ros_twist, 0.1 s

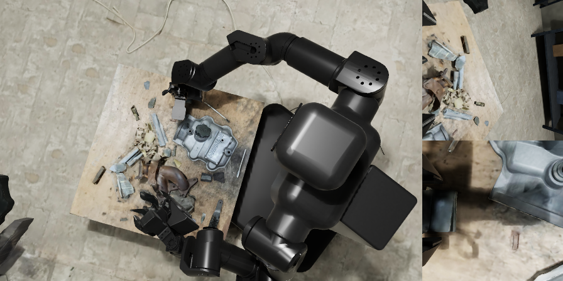R 479 -68 12, 0 0 -100, 91 41 0, 69. L 356 341 273, 78 -19 -59, -25 -97 -2, 105. Camera 224 165 1472, 5 -9 -100, -86 -52 0

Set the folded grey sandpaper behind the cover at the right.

right_twist: {linear: {x: -0.003, y: -0.002, z: 0.028}, angular: {x: -0.04, y: -0.02, z: 0.01}}
right_gripper: {position: 0.074}
left_twist: {linear: {x: 0.000, y: 0.000, z: 0.000}, angular: {x: 0.00, y: 0.00, z: 0.00}}
left_gripper: {position: 0.105}
